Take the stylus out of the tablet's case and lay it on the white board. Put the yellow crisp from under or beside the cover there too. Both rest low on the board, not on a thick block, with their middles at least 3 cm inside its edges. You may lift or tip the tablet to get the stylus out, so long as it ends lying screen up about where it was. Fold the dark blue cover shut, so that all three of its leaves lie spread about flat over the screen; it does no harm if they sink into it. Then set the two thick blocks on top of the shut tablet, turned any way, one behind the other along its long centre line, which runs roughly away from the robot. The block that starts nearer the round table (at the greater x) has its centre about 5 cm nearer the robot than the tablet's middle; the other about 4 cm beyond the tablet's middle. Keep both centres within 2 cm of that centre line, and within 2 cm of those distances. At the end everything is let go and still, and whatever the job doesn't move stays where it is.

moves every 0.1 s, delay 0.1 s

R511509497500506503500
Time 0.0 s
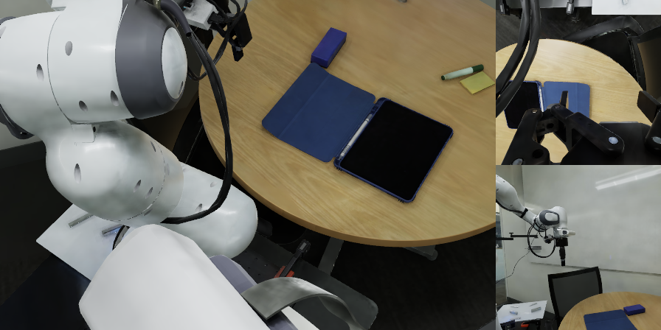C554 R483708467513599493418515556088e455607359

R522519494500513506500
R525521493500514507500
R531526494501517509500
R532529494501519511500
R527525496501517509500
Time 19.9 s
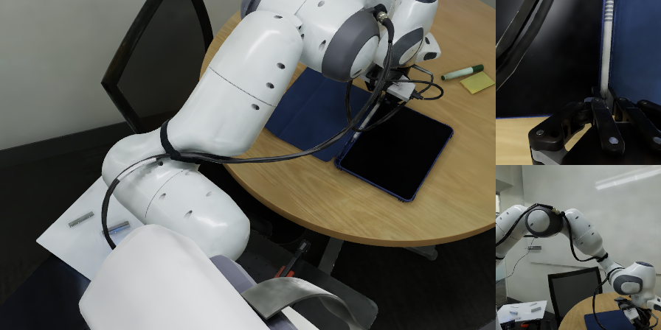C554 R578783502494600504417493556011e519650425

R499501500500500500492
R499501500500500500492
R499501500500500500492
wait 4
R499489499
R498478498
R497468498
R497458497
R496454495
R495454493
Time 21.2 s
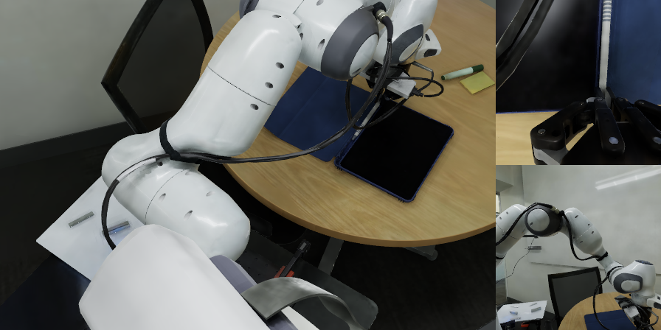C554 R578779504495600504417494556008e519649424

R493462491
R493471490
R492478489
R493482490
R493482490
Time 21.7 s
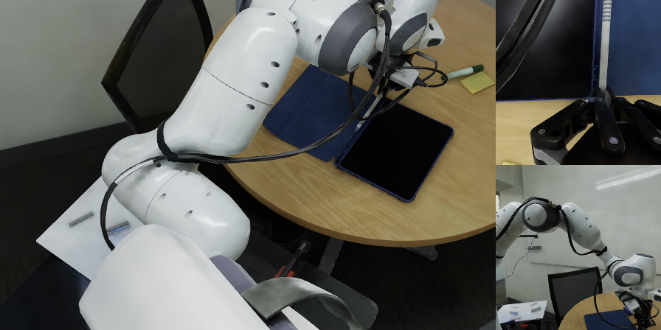C554 R578774504495600504417494556008e517646423

R494481491
R494481491
R494481492
R494481492
R495480492
R495480492
R495480492
R495480492
R500500500500500500492
R500500500
R501502501
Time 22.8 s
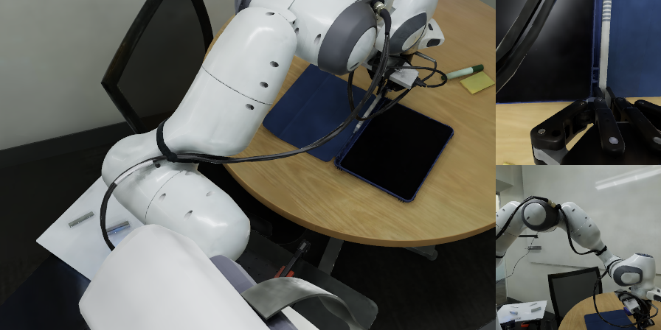C554 R577774503495600504417494556008e517645423

R501501501
R502499502
R503498503
R503498503
R503498503
R490493497499498500492
R477488491497496501492
R465483485496495501492
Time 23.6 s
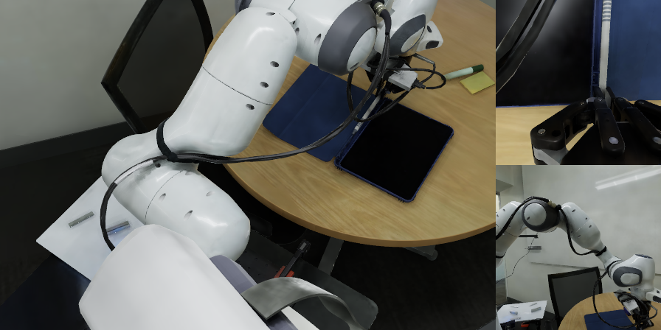C554 R576775502494600503417494555008e517645423

R469481486496495501492
R466477483496495501492
R463475480496495502492
R459474477495494502492
R467478481496495501492
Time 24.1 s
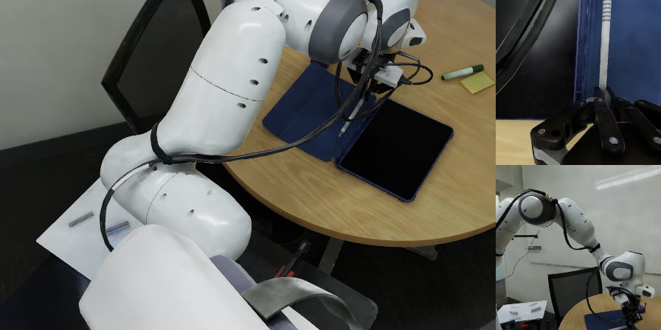C554 R565772497492600497414495550008e512638421

R465477481496495501492
R462477480496495502492
R457476478495494502492
R466479483497495501492
R465478482497495501492
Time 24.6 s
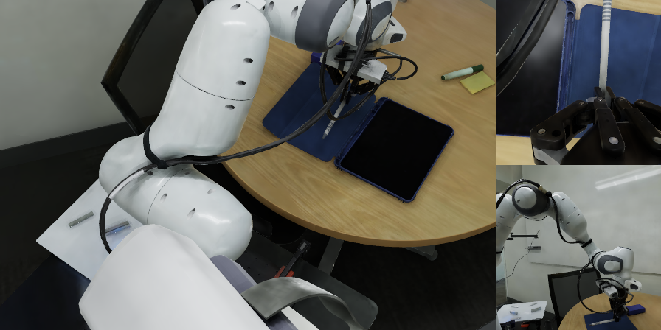C554 R551766490491599489410496544008e505630418

R463478481496495501492
R459477478495494502492
R468480483496495501492
R466479483496495501492
R465479481496495501492
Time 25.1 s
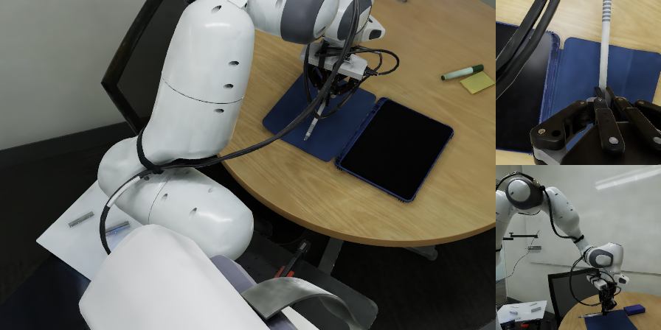C554 R539762484489598483408497539008e499623414

R459479478495494501492
R468482483497495500492
R467481482497495500492
R465481480496494500492
R460480477495494501492
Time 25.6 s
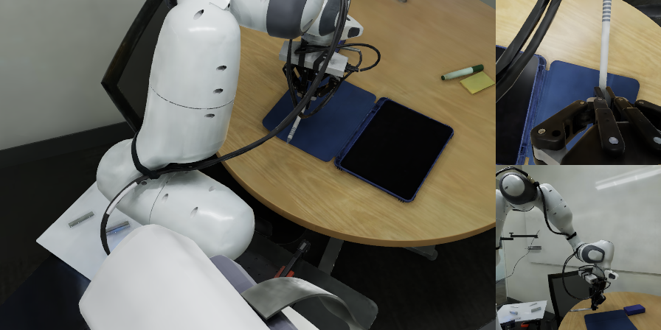C554 R527758478489597477406497534008e494619410

R468483483496495500492
R467482483496495500492
R466483481496494500492
R461482478495493500492
R470485483497495500492
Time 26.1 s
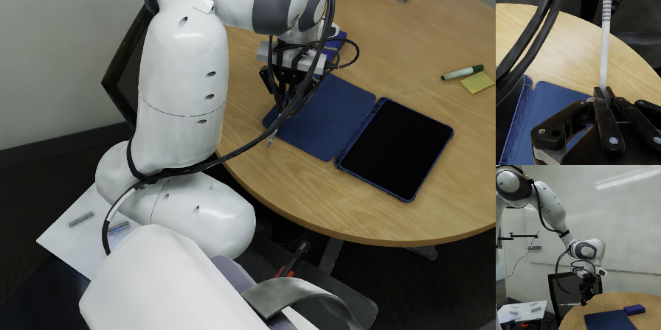C554 R515754471489595469404498528008e489615406

R468484482497495499492
R467484480496494500492
R462484477495494500492
R470486483497495500492
R468486483497495499492
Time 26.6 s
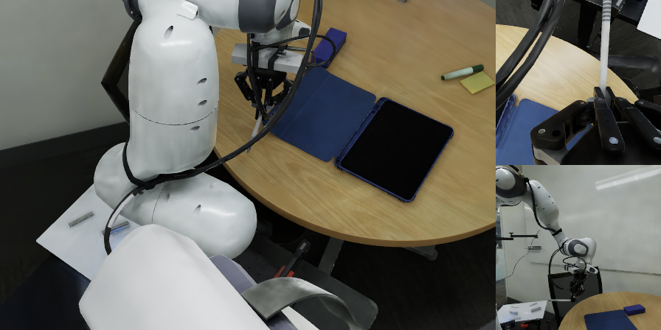C554 R502751464491592462402499521008e483612402

R466486481496494500492
R461486478495494500492
R468488483497495500492
R466487483497495500492
R466487482497496501492
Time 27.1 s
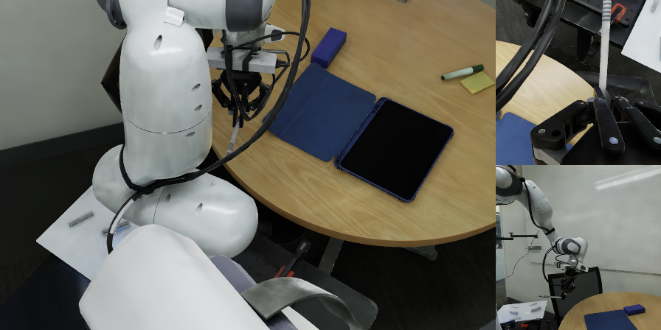C554 R489749456495589455401501513008e478609398

R464487482496496501492
R472489487498497501492
R474489490498498501492
R477490491499498502492
R478490492499499502492
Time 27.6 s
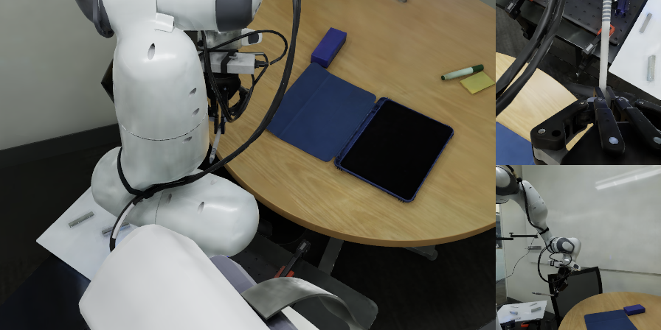C554 R481747450498587450400502507008e474608395

R479491493499499502492
R481491494
R483492495499499502492
R484492496
R484492497
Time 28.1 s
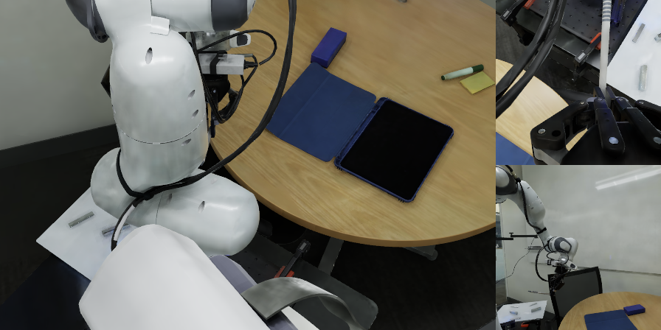C554 R476746447499585448400502505008e472608393

R484493497500500502492
R485493497
R487493498
R490493500
R492493501
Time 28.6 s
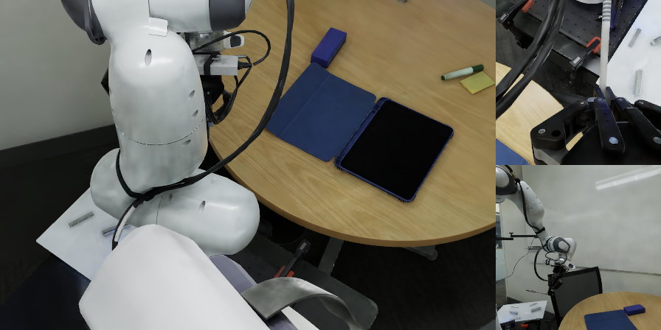C554 R474745446500585447400502503008e472607393

R492493501
R492494501
R492494501
R492494502
R492494502
R492494502
R492494502
R492494502
R494494502
R496496501
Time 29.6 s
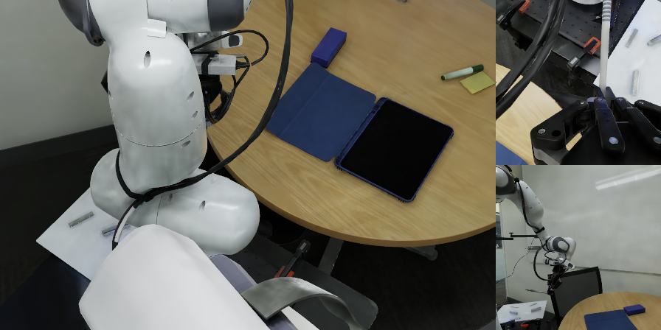C554 R472744446498585448400501505008e471607392

R499498500
hold
hold
hold
R487507502504498499492
R474513504508496498492
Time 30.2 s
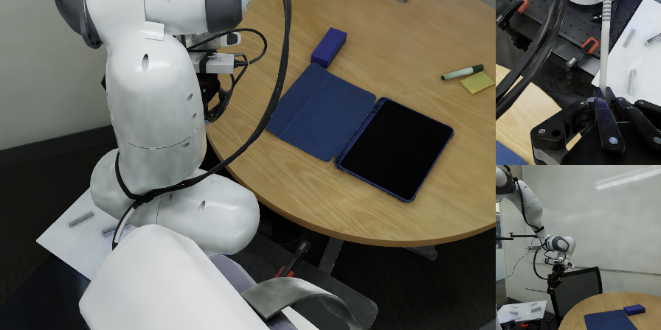C554 R471744446498585448400501504008e470607391

R462519507513494497492
R469515505511496497492
R468516504512496497492
R468517506513496497492
R463520508515495497492
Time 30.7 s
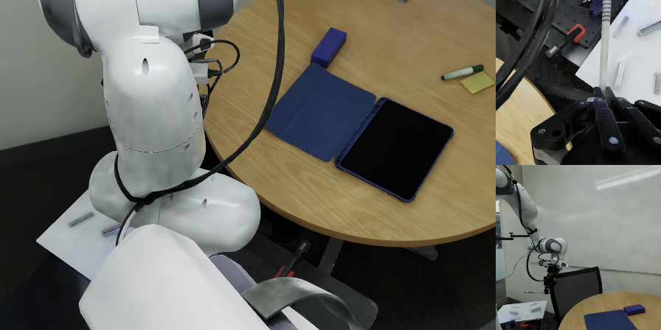C554 R459750448504591459400503498008e467607389

R471516506512496498492
R469516505512496498492
R468517507513496498492
R462520509515495497492
R462527508515495497492
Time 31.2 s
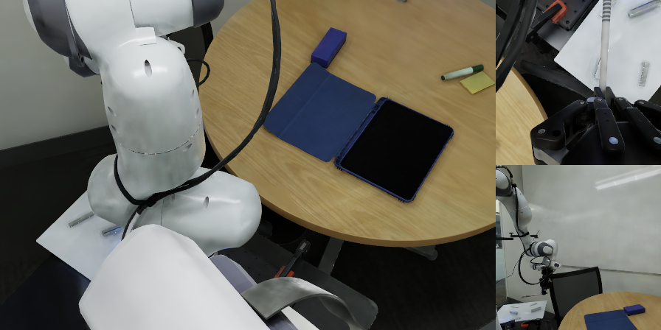C554 R446756450508596474400506494008e464607389

R465532508515494497492
R473532506511496498492
R482534505508497500492
R488533505505498502492
R492531505504499502492
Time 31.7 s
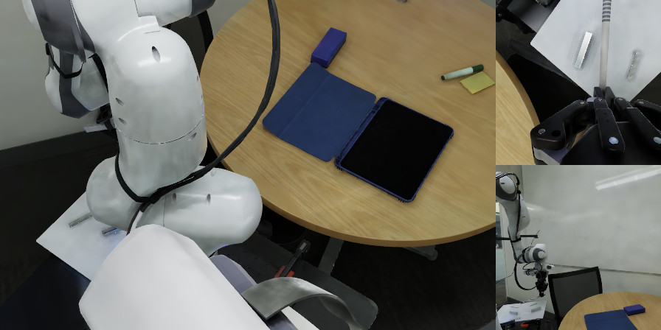C554 R438764451513598489401512490008e463608393

R494524504502499502492
R494522503
R494519504
R494518505
R494515506501499502492
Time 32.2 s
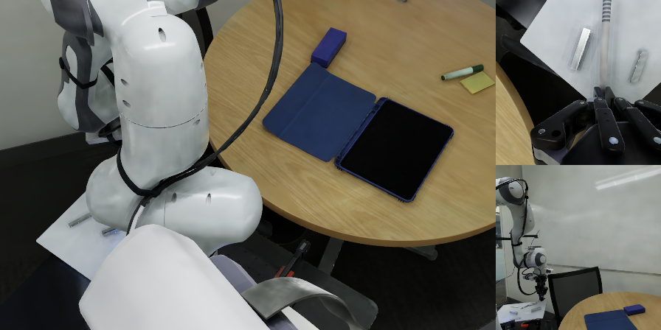C554 R438770450513599490401512491008e464610400

R494515506
R494515507
R494516507
R494516507
R493514507
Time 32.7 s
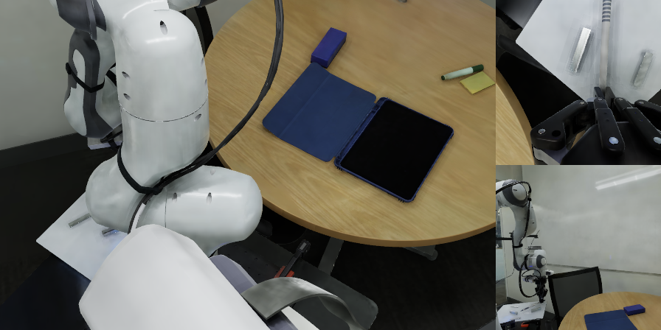C554 R438773450513599490401512491008e465612404

R493511507
R494509508
R494507508
R494507508
R494507507
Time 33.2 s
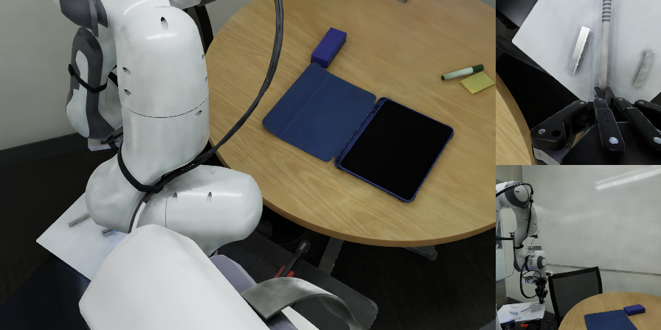C554 R437774450513599490401512491008e465613406

R495507507
R495507507
R495507507
R495507507
R495507507
R495507505
R496505503
R497503502
R499501502
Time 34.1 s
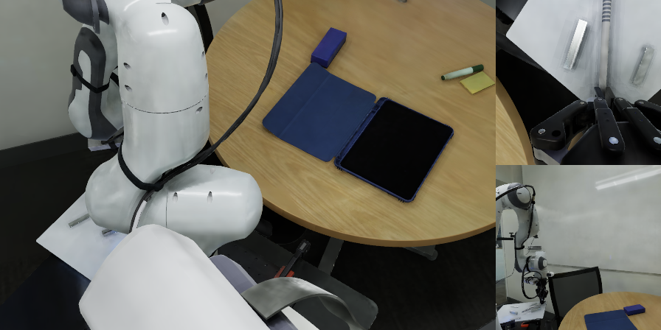C554 R436776451512599491401511490008e465614408

hold
hold
hold
hold
R499500500501500500514
R500500500501500500509
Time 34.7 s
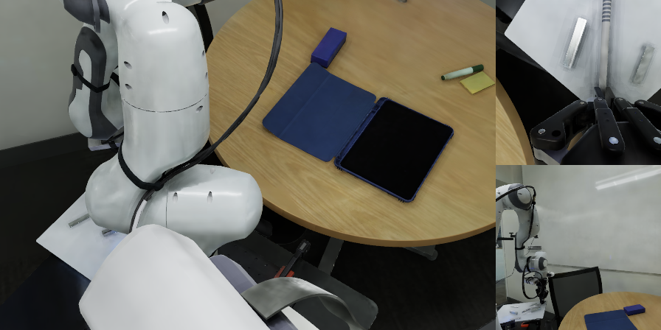C554 R436776452511599491401510490008e465614409

R500500499501500500509
hold
hold
hold
hold
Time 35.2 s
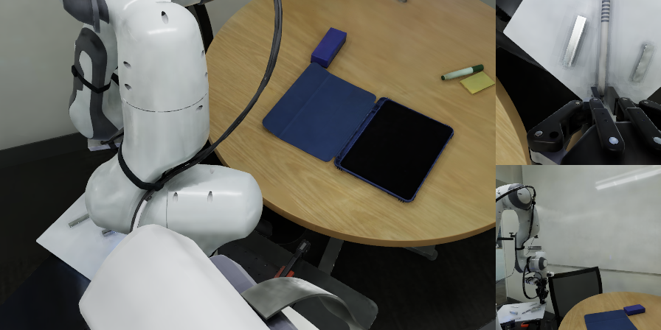C554 R436776452511599492401511490017e465613407

R501500498
R501500498
R501500498
R501482499499500500506
R502465501500500500506
R514452510499502497508
R529444517500504493500
R541454522500506490500
R544467525499508489500
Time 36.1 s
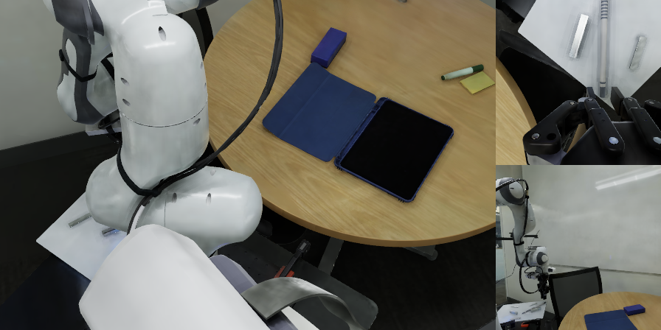C554 R440765457514599492401514495027e465610400

R543479526498509490500
R532489521498507492500
R533493523498508492500
R533495525497509491500
R537495529497510490500
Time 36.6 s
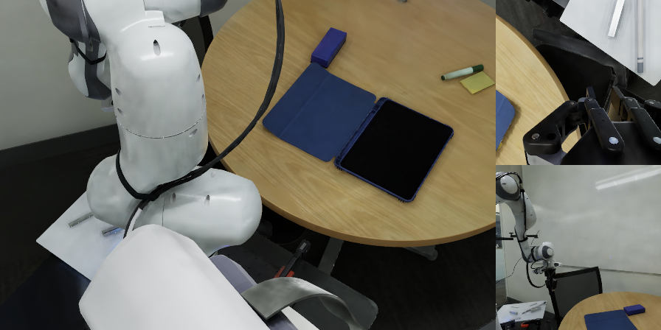C554 R454759465524597491403525505027e466609397

R529497525497508492500
R530498526497508492500
R532498527497509492500
R537497531497510491500
R529498526497508493500
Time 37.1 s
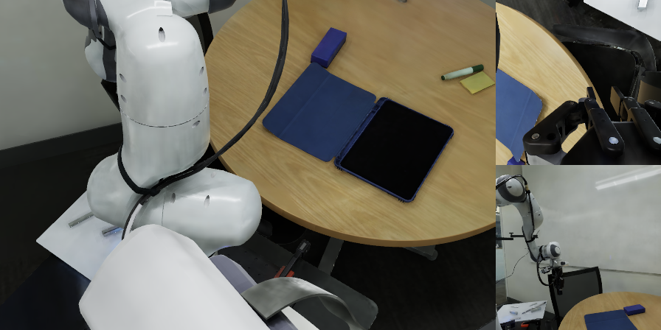C554 R466758474533593487407535515027e469611403

R530501527497509492500
R532503527497509492500
R536504531498510491500
R528504526498508493500
R528507527497508493500
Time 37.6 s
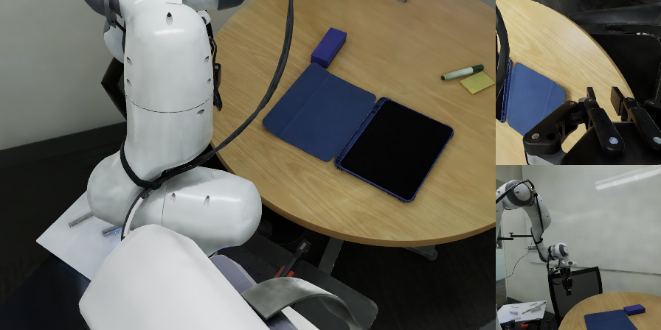C554 R477758482540590483413543523027e472615410

R529509527497508492500
R534510531497509491500
R526509526498507493500
R526512527498507494500
R527514527498507493500
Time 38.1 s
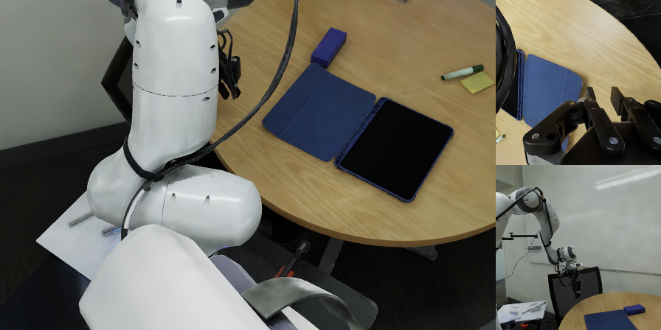C554 R489762491546586479419550531027e475622420

R531515530497508492500
R524512525497506493500
R524513527497506494500
R525514527498507493500
R526513528498507493500
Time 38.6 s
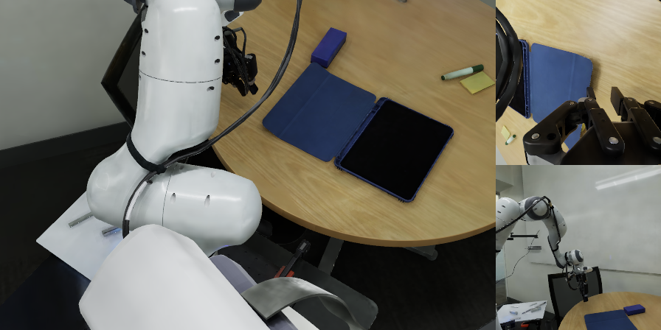C554 R500768499550583475426556537027e478630429

R519509522498505495500
R516508520498505495500
R514506518498504496500
R513505517498504496500
R512504515498504496500
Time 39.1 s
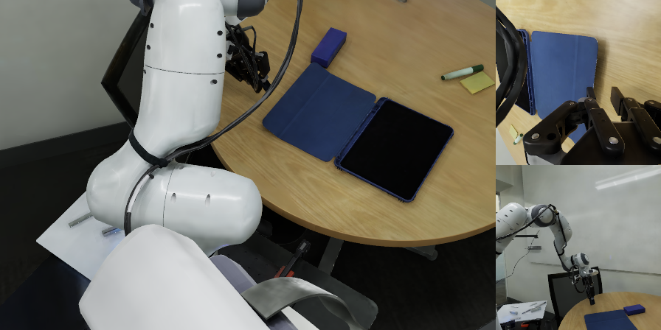C554 R507772505553580472431560541027e479637435

R509503513498503497500
R507502511498503497500
R506501510498503497500
R506500509498503497500
R506500509498503498500
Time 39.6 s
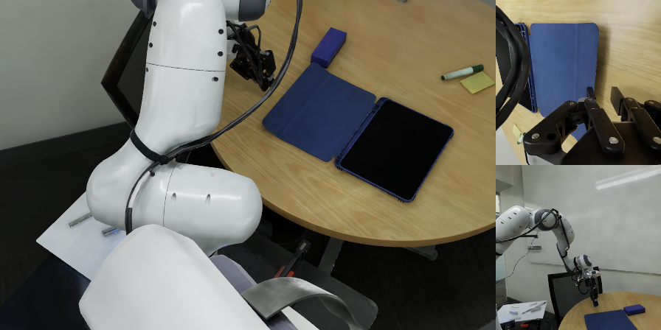C554 R511774508555578470434562543027e479642438

R506500509498502498500
R504499507498502498500
R501498505497502499500
R499497504497501499500
R498496503
